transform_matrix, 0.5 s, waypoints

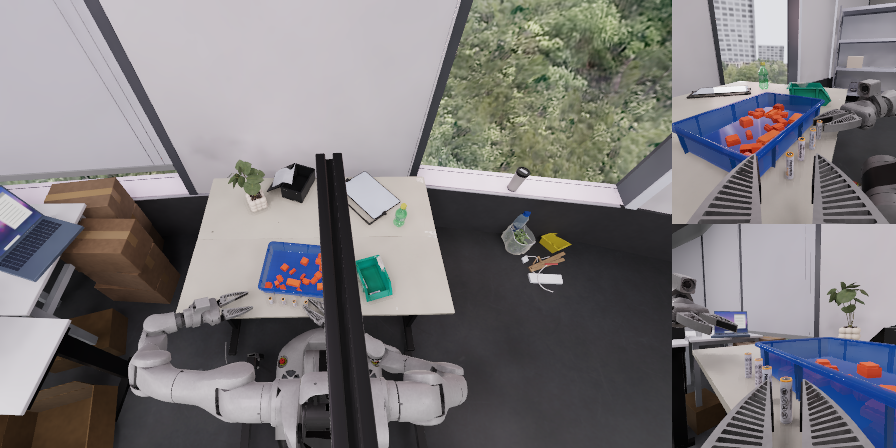R 419 94 38, 57 82 -1, 82 -57 1, 31. L 412 342 97, 40 -88 -27, -91 -41 0, 59. Camera -92 4 1378, 57 -2 -82, -1 -100 2
right matrix: 0.000 0.821 0.571 0.419 0.010 -0.571 0.821 0.094 1.000 0.006 -0.008 0.038; gripper: 0.031
left matrix: 0.114 -0.910 0.398 0.412 -0.247 -0.414 -0.876 0.342 0.962 0.001 -0.272 0.097; gripper: 0.059

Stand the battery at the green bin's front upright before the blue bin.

right matrix: -0.003 0.824 0.567 0.401 0.005 -0.567 0.824 0.068 1.000 0.005 -0.002 0.062; gripper: 0.032
left matrix: 0.114 -0.910 0.399 0.412 -0.246 -0.415 -0.876 0.342 0.962 0.002 -0.272 0.097
